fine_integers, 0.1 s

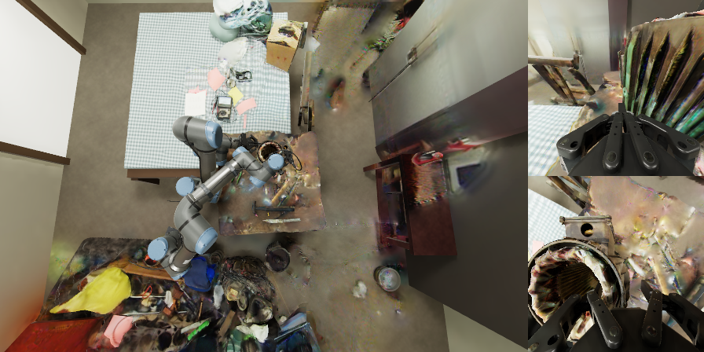R 463 515 174, 1 17 -99, 76 -64 -10, 75. L 316 633 83, 85 40 -35, 42 -91 -1, 1. Camera 480 245 1391, -5 14 -99, 94 35 0
46309,51466,17440,-27091,-12581,-1215,7452,31649,63336,8340,-23409,-5113,-16161,50

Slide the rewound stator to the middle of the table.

46636,51232,18088,-27088,-12572,-1245,7460,31988,62975,8144,-23478,-5109,-16217,0
